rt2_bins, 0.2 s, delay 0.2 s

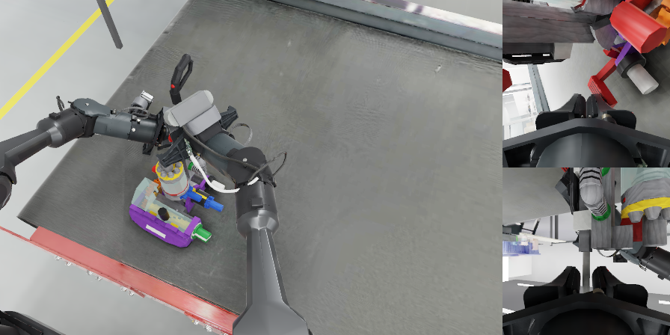R 469 75 215, 44 83 -34, -88 47 1, 13. L 522 112 64, 39 -78 -49, -22 44 -87, 0. Camera 131 -195 760, 46 17 -87, 35 -94 0

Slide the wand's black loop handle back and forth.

0 128 128 128 128 128 128 216 128 128 128 128 128 128 255
